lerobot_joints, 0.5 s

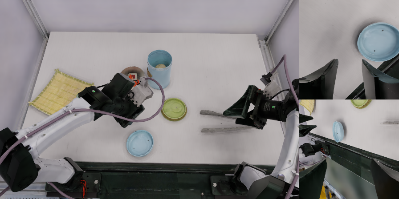R joints -25 61 65 -82 -50 -7, 177 -249 240, 46 63 -63, -1 -70 -71, 71. L joints -42 74 59 -44 5 10, 214 101 143, 33 -39 -86, -79 -61 -2, 38. Camera -175 13 945, 50 2 -87, 2 -100 0
{"right_j1.pos": -25.4, "right_j2.pos": 60.5, "right_j3.pos": 64.5, "right_j4.pos": -81.5, "right_j5.pos": -49.8, "right_j6.pos": -7.4, "right_grip.pos": 82, "left_j1.pos": -42.3, "left_j2.pos": 74.4, "left_j3.pos": 59.1, "left_j4.pos": -44.2, "left_j5.pos": 5.2, "left_j6.pos": 9.5, "left_grip.pos": 44}

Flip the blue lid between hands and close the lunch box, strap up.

{"right_j1.pos": -25.4, "right_j2.pos": 60.5, "right_j3.pos": 64.5, "right_j4.pos": -81.5, "right_j5.pos": -49.8, "right_j6.pos": -7.4, "right_grip.pos": 82, "left_j1.pos": -43.9, "left_j2.pos": 68.9, "left_j3.pos": 53.6, "left_j4.pos": -45.9, "left_j5.pos": 6.3, "left_j6.pos": 10.7, "left_grip.pos": 43}
